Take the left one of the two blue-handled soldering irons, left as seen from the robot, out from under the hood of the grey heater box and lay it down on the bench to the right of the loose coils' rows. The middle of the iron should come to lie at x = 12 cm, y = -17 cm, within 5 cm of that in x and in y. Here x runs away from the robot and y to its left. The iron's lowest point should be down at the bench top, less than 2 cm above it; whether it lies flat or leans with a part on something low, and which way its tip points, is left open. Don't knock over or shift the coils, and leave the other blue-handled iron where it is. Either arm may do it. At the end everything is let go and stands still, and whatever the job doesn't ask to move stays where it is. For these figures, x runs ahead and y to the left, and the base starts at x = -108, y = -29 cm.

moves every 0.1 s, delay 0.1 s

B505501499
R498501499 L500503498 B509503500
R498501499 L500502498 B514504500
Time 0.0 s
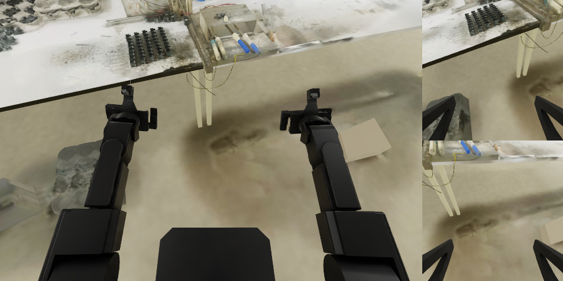C561 R575627351509552585599487497099e578604234 L438625354491550586599516500099e431604236

R499501499 L500502499 B518506500
B519507500
L500502499 B520507500
B520507500
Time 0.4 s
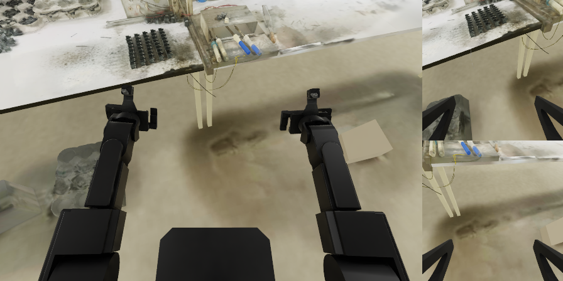C561 R575627351509552585599487497099e579604233 L438625354491550586599516500099e431604235

B520507500
B520507500
B520507500
B520507500
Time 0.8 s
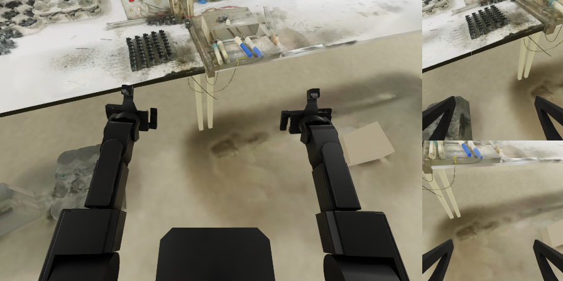C561 R575627351509552585599487497099e579604233 L438625354491550586599516500099e431604235

B520507500
B520507500
B519506500
B519506500
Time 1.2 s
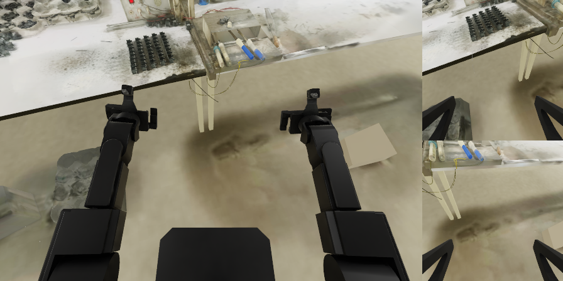C561 R575627351509552585599487497099e579604233 L438625354491550586599516500099e431604235

B519506500
B519507500
B520507500
B520507500
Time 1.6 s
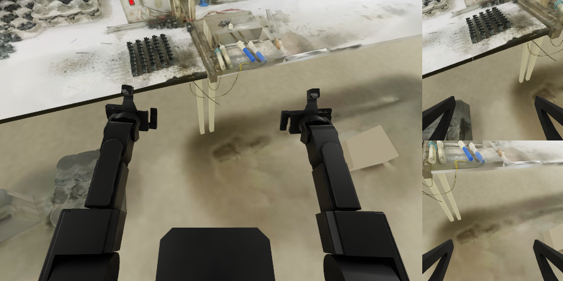C561 R575627351509552585599487497099e579604233 L438625354491550586599516500099e431604235

B520507500
B520507500
B520507500
B520507500
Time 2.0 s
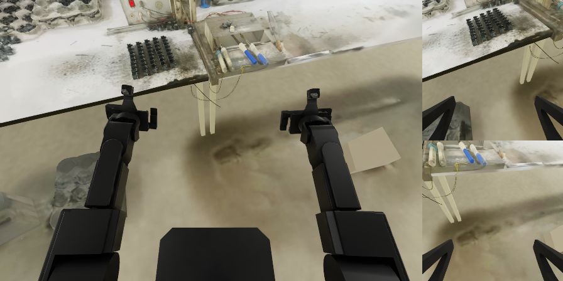C561 R575627351509552585599487497099e579604233 L438625354491550586599516500099e431604235

B520507500
B519507500
B519507500
B519507500
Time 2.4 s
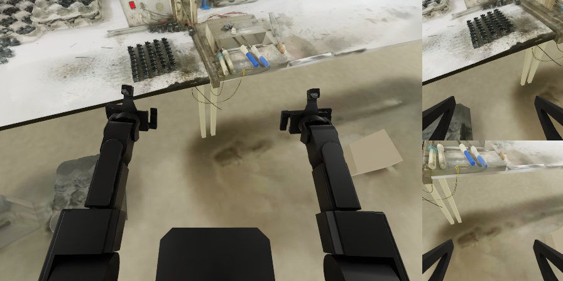C561 R575627351509552585599487497099e579604233 L438625354491550586599516500099e431604235

B519507500
B520507500
B520506500
B520506500
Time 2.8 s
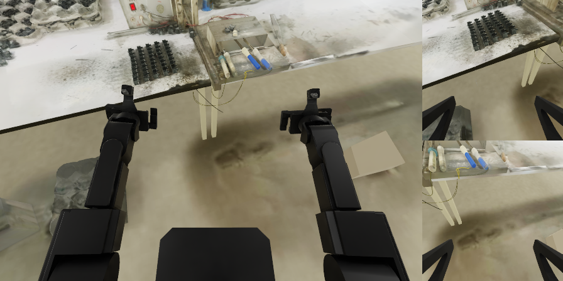C561 R575627351509552585599487497099e579604233 L438625354491550586599516500099e431604235

B520506500
B520507500
B520507500
B520507500
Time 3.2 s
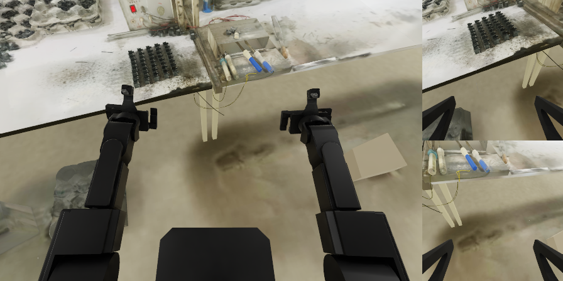C561 R575627351509552585599487497099e579604233 L438625354491550586599516500099e431604235

B519507500
B519507500
B519507500
B519507500
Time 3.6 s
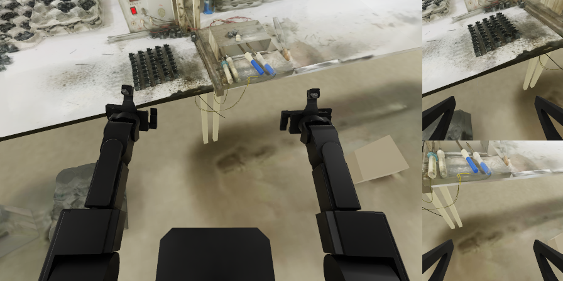C561 R575627351509552585599487497099e579604233 L438625354491550586599516500099e431604235

B520507500
B520507500
B520507500
B520507500
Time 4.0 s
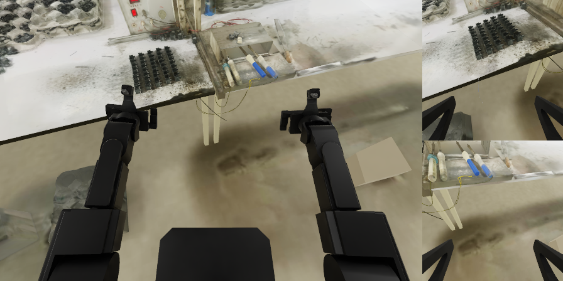C561 R575627351509552585599487497099e579604233 L438625354491550586599516500099e431604235

B520507500
B520506500
B520506500
B519506500
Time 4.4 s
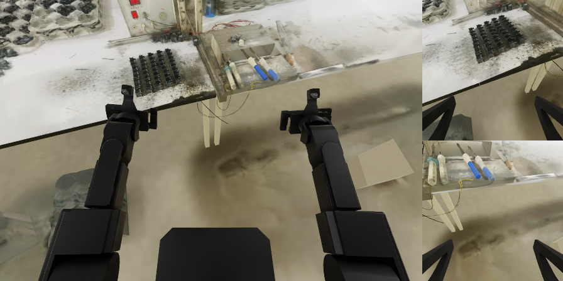C561 R575627351509552585599487497099e578604233 L438625354491550586599516500099e431604235

B519507500
B519507500
B519507500
B520507500
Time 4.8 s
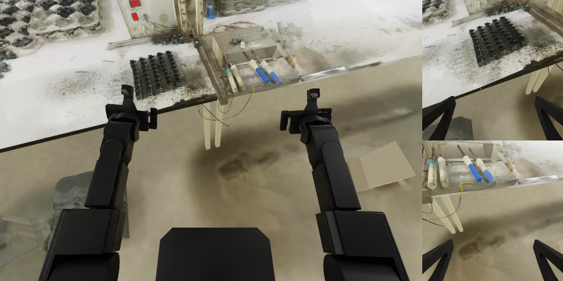C561 R575627351509552585599487497099e579604233 L438625354491550586599516500099e431604235

B520507500
B520507500
B520507500
B520507500
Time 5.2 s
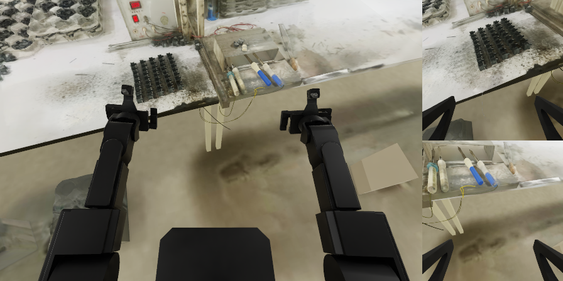C561 R575627351509552585599487497099e579604233 L438625354491550586599516500099e431604235

B520507500
B520507500
B519507500
B519507500
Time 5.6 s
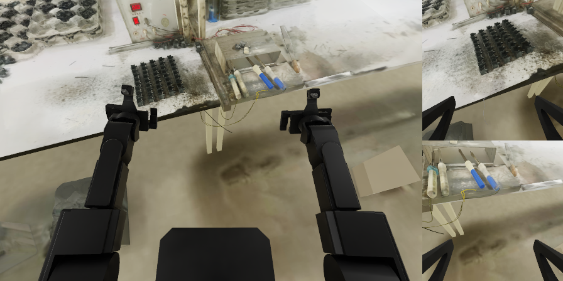C561 R575627351509552585599487497099e579604233 L438625354491550586599516500099e431604235

B519507500
B519506500
B520506500
B520506500
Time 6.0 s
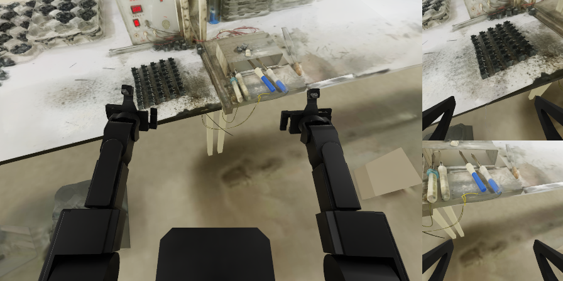C561 R575627351509552585599487497099e578604233 L438625354491550586599516500099e431604235

B520507500
B520507500
B520507500
B520507500
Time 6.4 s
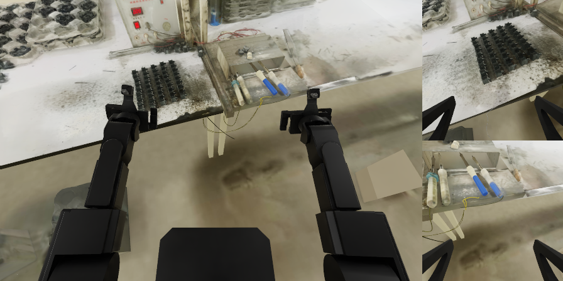C561 R575627351509552585599487497099e579604233 L438625354491550586599516500099e431604235

B520507500
B519507500
B519507500
B519507500
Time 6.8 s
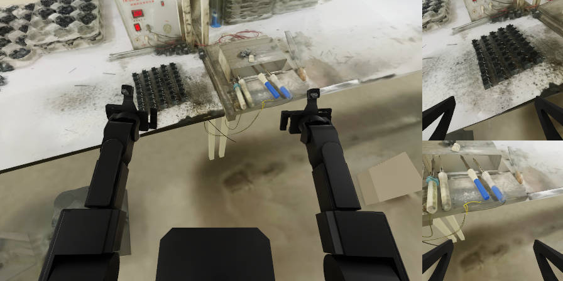C561 R575627351509552585599487497099e579604233 L438625354491550586599516500099e431604235

B520507500
B520507500
B520507500
B520507500
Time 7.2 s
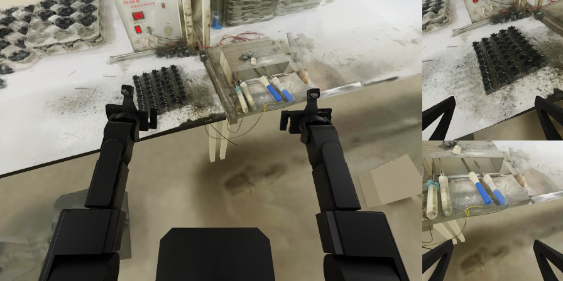C561 R575627351509552585599487497099e579604233 L438625354491550586599516500099e431604235

B520507500
B520506500
B519506500
B519506500
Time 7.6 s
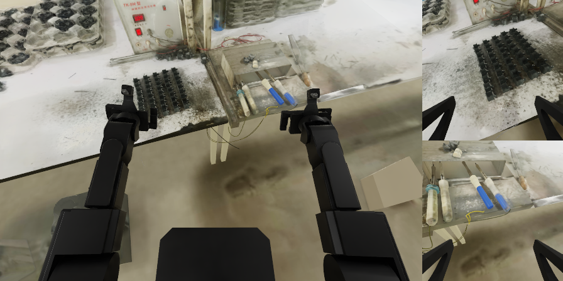C561 R575627351509552585599487497099e578604233 L438625354491550586599516500099e431604235

B519507500
B519507500
B520507500
B520507500
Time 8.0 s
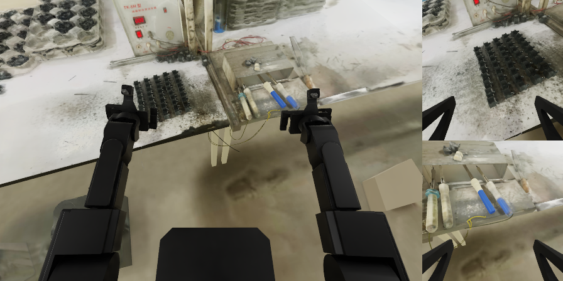C561 R575627351509552585599487497099e579604233 L438625354491550586599516500099e431604235

B520507500
B520507500
B520507500
B520507500
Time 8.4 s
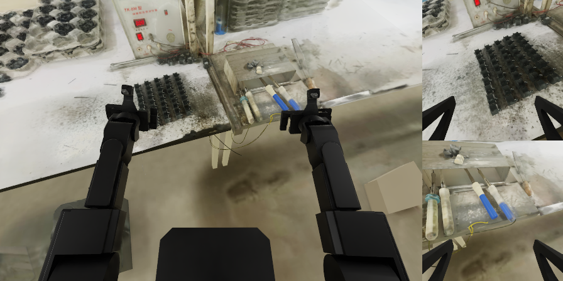C561 R575627351509552585599487497099e579604233 L438625354491550586599516500099e431604235

B520507500
B519507500
B519507500
B519507500
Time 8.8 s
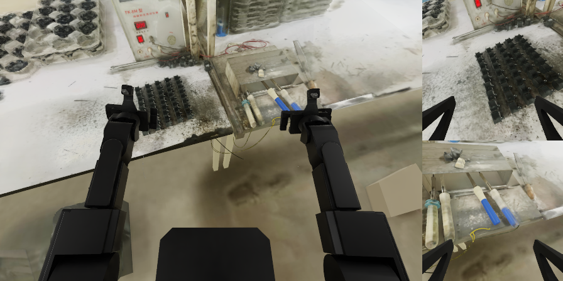C561 R575627351509552585599487497099e579604233 L438625354491550586599516500099e431604235

B519506500
B520506500
B520506500
B520507500
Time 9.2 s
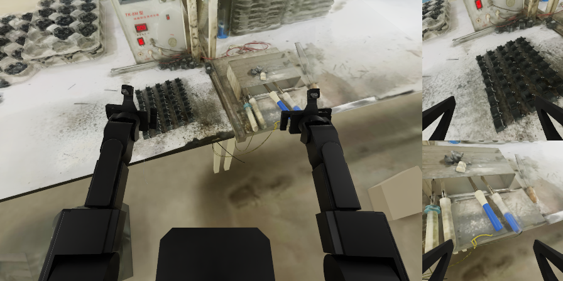C561 R575627351509552585599487497099e578604233 L438625354491550586599516500099e431604235

B520507500
B520507500
B520507500
B520507500
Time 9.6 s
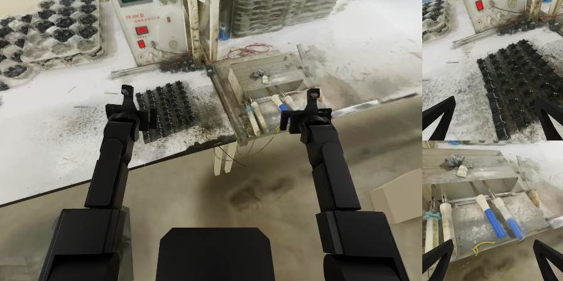C561 R575627351509552585599487497099e579604233 L438625354491550586599516500099e431604235

B519507500
B519507500
B519507500
B519507500
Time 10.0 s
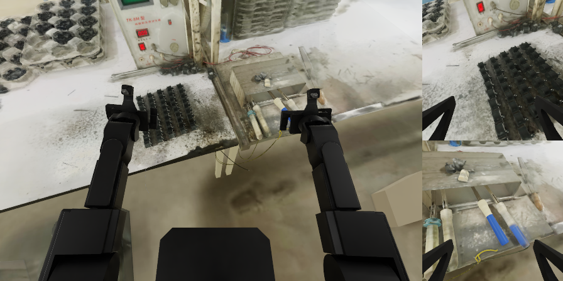C561 R575627351509552585599487497099e579604233 L438625354491550586599516500099e431604235

B520507500
B520507500
B520507500
B520507500
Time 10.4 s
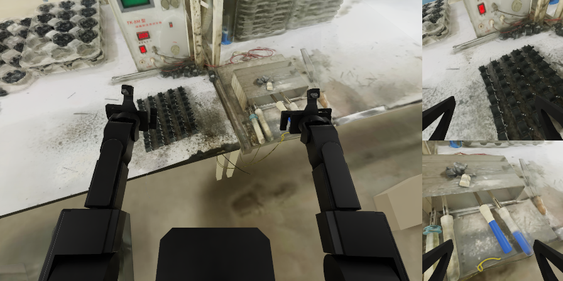C561 R575627351509552585599487497099e579604233 L438625354491550586599516500099e431604235

B520506500
B520506500
B520506500
B519507500
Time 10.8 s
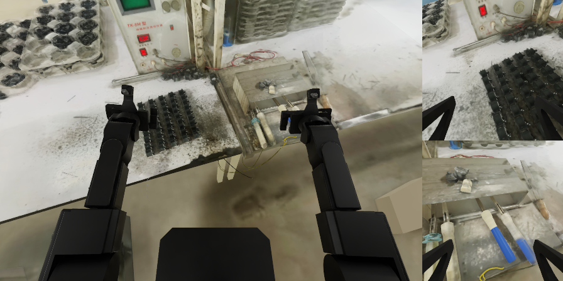C561 R575627351509552585599487497099e579604233 L438625354491550586599516500099e431604235

B515506500
B510504500
B506502500
hold
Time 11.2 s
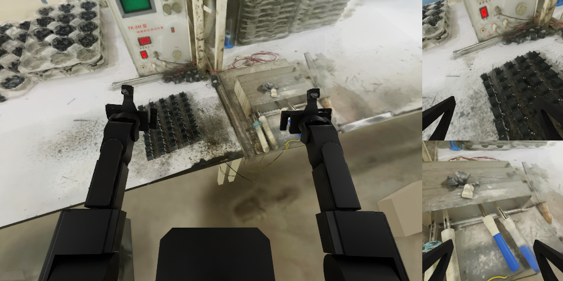C561 R575627351509552585599487497099e579604233 L438625354491550586599516500099e431604235

hold
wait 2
R503503502495495500488
R507506503490489500488
R518504507489488499482
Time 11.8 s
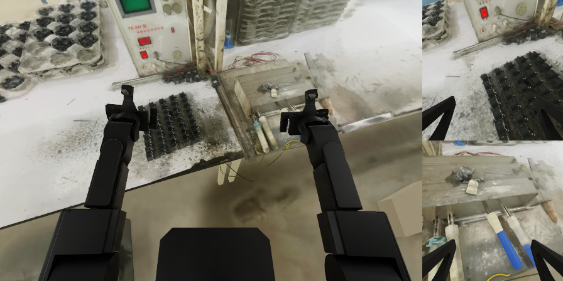C561 R574630350502559580599489506087e582603235 L438625354491550586599516500099e431604235

R521501511489488498488
R516502510489488499482
R513506508489488499488
R514508507488488499482
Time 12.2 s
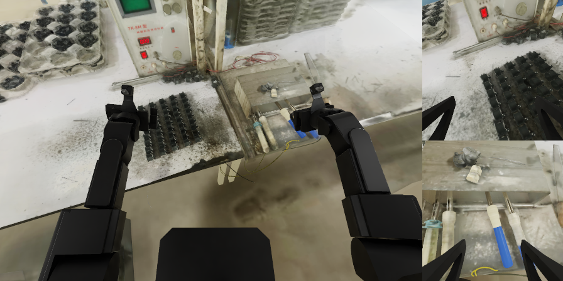C561 R580632352486573567595492529058e595596243 L438625354491550586599516500099e431604235

R515509507488488500489
R516510510488489499482
R516515509487489499488
R510518508492493500491
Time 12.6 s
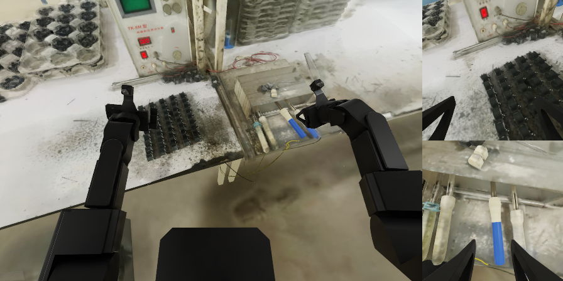C561 R583636355474582551588499547036e601590252 L438625354491550586599516500099e431604235

R508519506496499499500
R503520500496500499500
R500515502497499499500
R500507506
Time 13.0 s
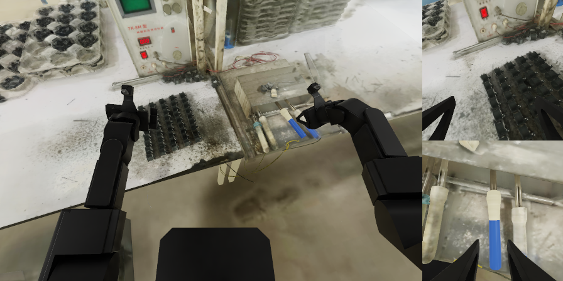C561 R585643355474584548588500547034e602587256 L438625354491550586599516500099e431604235

R498504507
R497507504499499500500
R496509503
R496508505
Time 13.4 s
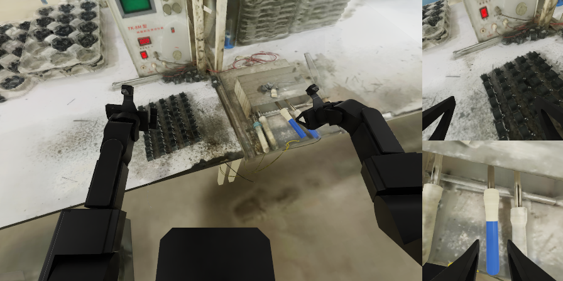C561 R585645356474584548588500547034e602586259 L438625354491550586599516500099e431604235

R495504504499498500500
R496501503
R497499504
R497498504
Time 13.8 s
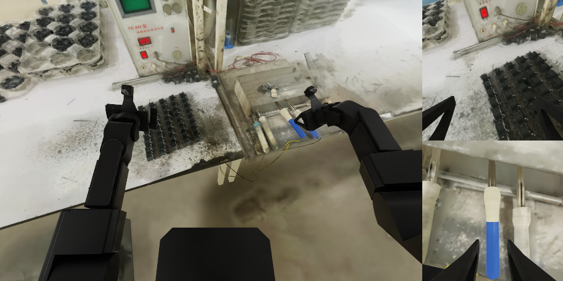C561 R585646356474585546588501548034e602586260 L438625354491550586599516500099e431604235

R497498504
R497498504
R497499503
R497500501
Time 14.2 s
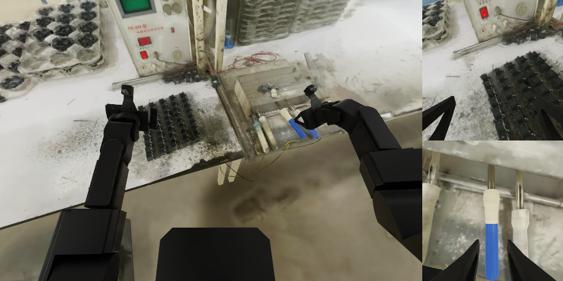C561 R584646357474584547587501548034e602586261 L438625354491550586599516500099e431604235

R498501500
hold
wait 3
R499508502
R498516503501500500500
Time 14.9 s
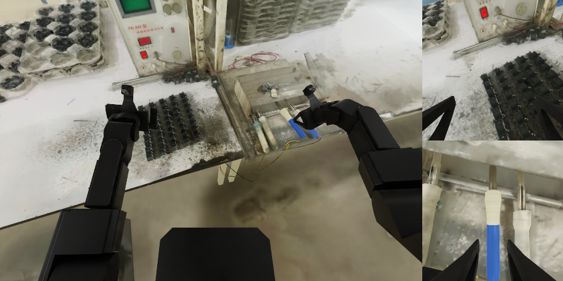C561 R584647358474584547587500549034e601585262 L438625354491550586599516500099e431604235

R497522502
R497522500
R499515499
R500510500
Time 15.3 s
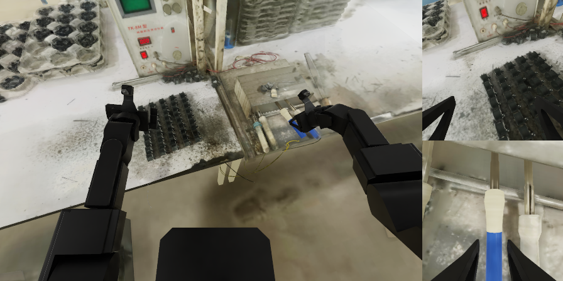C561 R582654359473584547587500550034e600584265 L438625354491550586599516500099e431604235

R500510501
R500507501
R499506500
R500505500
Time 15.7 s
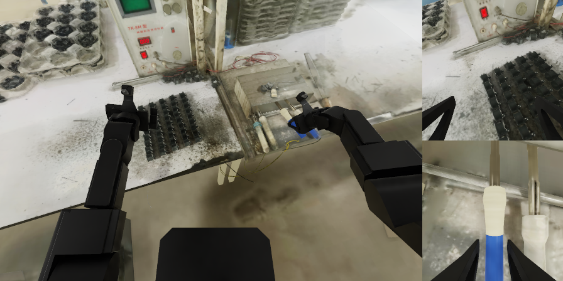C561 R582656359473584547587500549034e599584267 L438625354491550586599516500099e431604235

R500504500500500500466
R500502500500500500466
R500501499499500500480
R500501499499500500480
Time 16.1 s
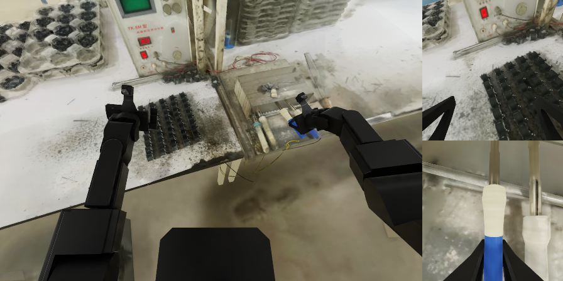C561 R582657359473584547587500549021e599584268 L438625354491550586599516500099e431604235

R500500500500500500480
R500494498
R501489496
R502490497
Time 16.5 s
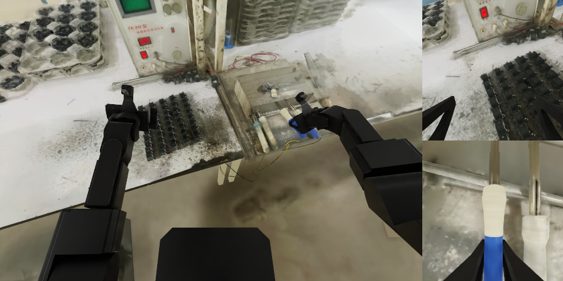C561 R582655360474585546586499551021e599584268 L438625354491550586599516500099e431604235

R503497496
R506502494
R507502494
R507502494
R507502494
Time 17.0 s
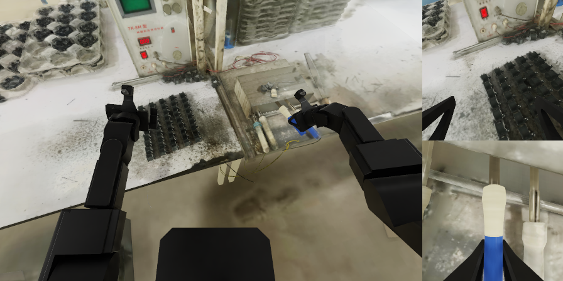C561 R581654360473584547586499551021e599584267 L438625354491550586599516500099e431604235

R506502496
R504500499
R501498501
R501498501
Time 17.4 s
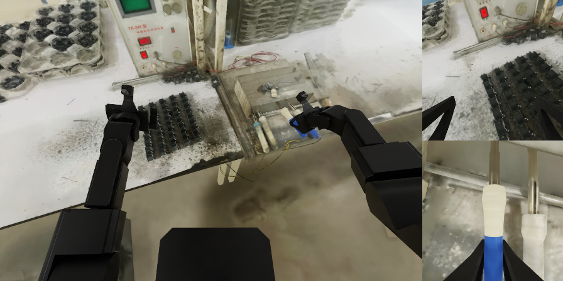C561 R582655359474585546587500550021e600584266 L438625354491550586599516500099e431604235

hold
hold
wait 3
R506500490
R511500480
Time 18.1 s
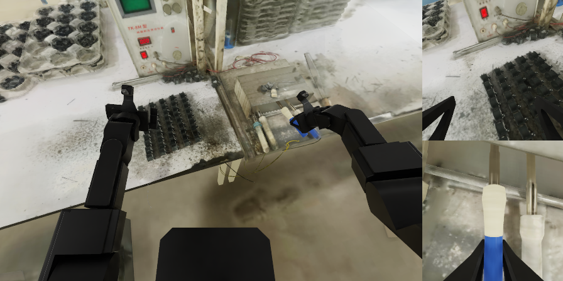C561 R583654359473584547587500550021e601585263 L438625354491550586599516500099e431604235

R519503470
R520503466
R511500480
R510498482
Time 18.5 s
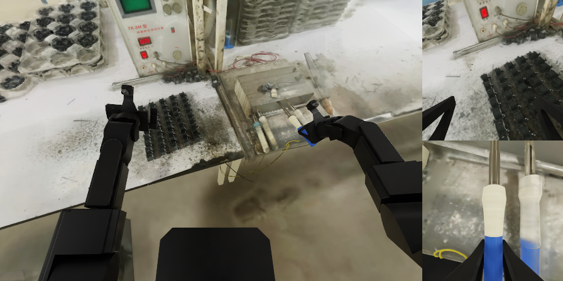C561 R590656346474585546587500549021e605587253 L438625354491550586599516500099e431604235

R511497477
R512498481
R515503476
R512500475
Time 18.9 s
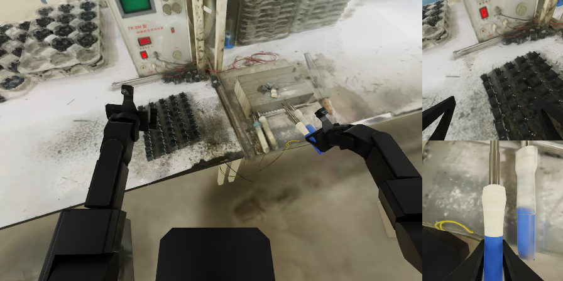C561 R594655339474585546587500549021e609587244 L438625354491550586599516500099e431604235

R510500479
R506491476502501500490
R497476475505501503490
R481465479508500503490
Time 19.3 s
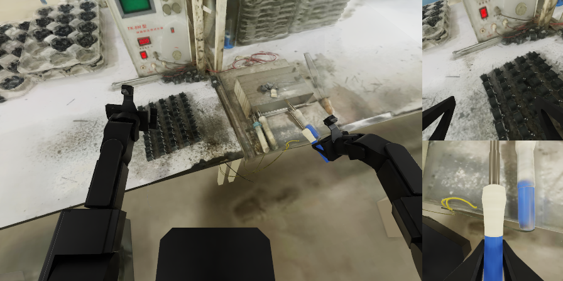C561 R597649328472582550588501548021e611588233 L438625354491550586599516500099e431604235

R471461490509502503490
R457468506508501503490
R450482511505500503490
R451493510502500503490
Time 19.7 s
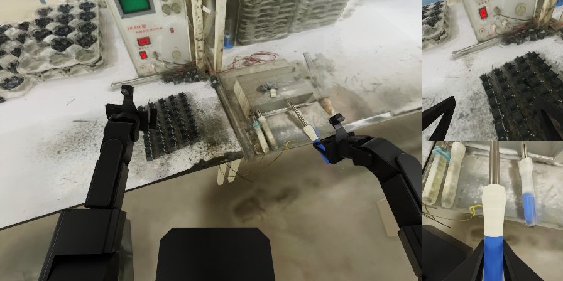C561 R585640328473578557590500543021e607591225 L438625354491550586599516500099e431604235

R456496511500500501490
R455499512500500500490
R452497517501500500490
R464493515
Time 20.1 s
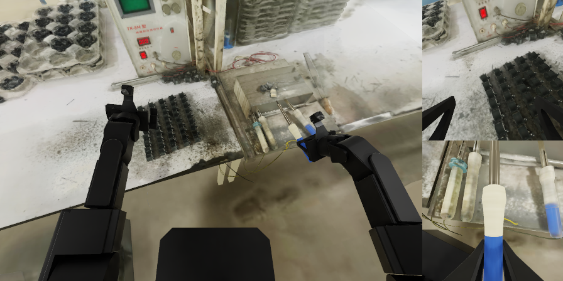C561 R573641329475580555591500541021e599596226 L438625354491550586599516500099e431604235

R466493516502499501490
R466496516
R452496519500500501490
R461496514
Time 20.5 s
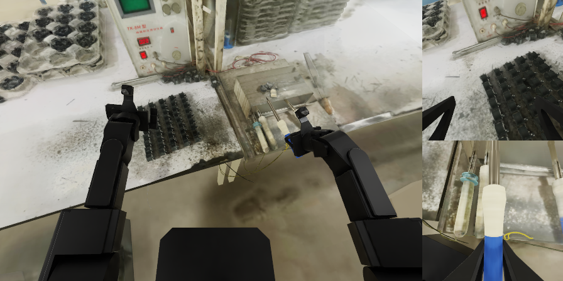C561 R563641333477581555592500539021e592599230 L438625354491550586599516500099e431604235

R465495514
R467497514500501499490
R455496518
R459496514
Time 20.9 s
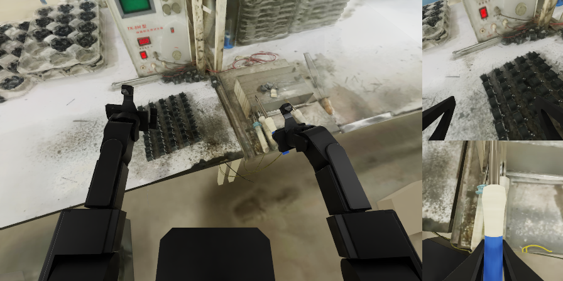C561 R552641337478581555593500537021e584602234 L438625354491550586599516500099e431604235

R466498512500499500490
R469501513499501498490
R453498516499500501490
R461495513
